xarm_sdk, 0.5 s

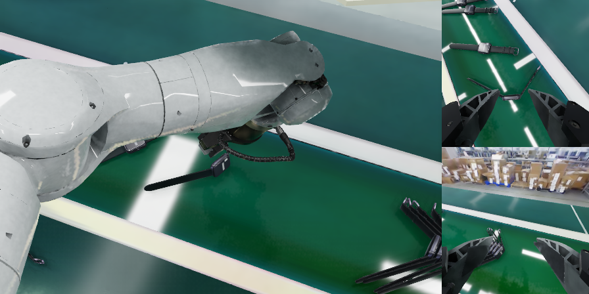R 466 -296 153, 80 22 -56, 26 -96 -1, 79. L 528 178 68, 9 39 -92, 85 -50 -14, 52. Camera 96 15 784, 50 19 -85, 36 -93 0
right.set_servo_cartesian([466.0, -295.7, 153.3, -179.3, -55.7, 14.7])
right.set_gripper_position(850)
left.set_servo_cartesian([527.9, 178.1, 68.4, -171.5, -22.3, 56.2])
left.set_gripper_position(564)

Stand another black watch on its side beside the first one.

left.set_servo_cartesian([534.4, 250.9, 60.3, -172.5, -4.1, 53.1])
left.set_gripper_position(577)
